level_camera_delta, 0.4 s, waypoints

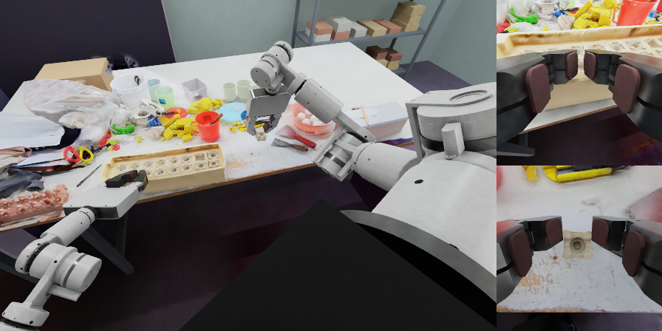R 47 704 851, -11 93 35, 97 2 23, 35. L -415 682 575, 3 47 88, 100 -1 -3, 22. Base. Head -42 48. Camera 785, -1 74 67, 100 1 0

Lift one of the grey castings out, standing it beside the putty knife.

R498514500499500500499 L500500500498500500501 B500500500
